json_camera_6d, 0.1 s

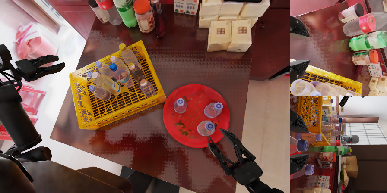R 255 138 503, -52 -79 33, 82 -56 -5, 45. L -418 -171 684, 63 -44 64, 71 67 -23, 48. Camera 731, -22 -25 -94
{"right": {"position": [0.255, 0.138, 0.503], "rotation": [-0.227, -0.243, -0.943, 0.825, -0.563, -0.053], "gripper": 0.045}, "left": {"position": [-0.418, -0.171, 0.684], "rotation": [0.328, -0.602, -0.728, 0.707, 0.668, -0.234], "gripper": 0.048}}

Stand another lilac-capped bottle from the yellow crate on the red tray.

{"right": {"position": [0.278, 0.143, 0.485], "rotation": [-0.245, -0.273, -0.930, 0.819, -0.572, -0.048], "gripper": 0.046}, "left": {"position": [-0.382, -0.151, 0.705], "rotation": [0.478, -0.433, -0.764, 0.541, 0.831, -0.132], "gripper": 0.046}}
